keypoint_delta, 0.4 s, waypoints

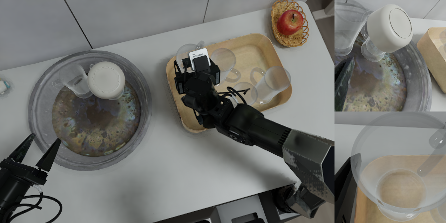R 60 640 301, -22 38 90, 96 -5 26, 70. L -277 589 82, 36 24 90, 84 -50 -21, 91. Camera 839, 0 97 25, 100 0 0

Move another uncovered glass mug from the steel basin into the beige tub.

R498566518552507511474515483 L496591579508450487572531475
